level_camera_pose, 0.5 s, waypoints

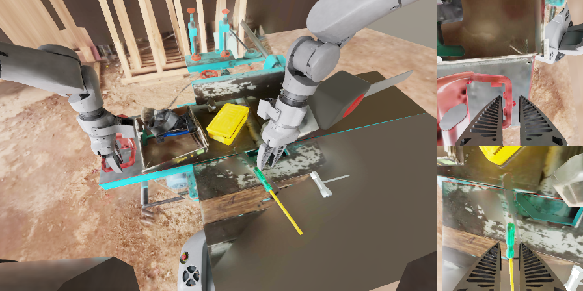R 152 517 301, -11 97 -19, 89 18 42, 37. L -384 576 334, -11 98 -14, 30 -10 -95, 35. Base. Head 0 54. Camera 599, -1 80 59, 100 2 0
R538629325489597481589518542037 L404644333489598486530490405035 B500500500 E500500

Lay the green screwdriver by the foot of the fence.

L404631333489598485530489405035 E500499
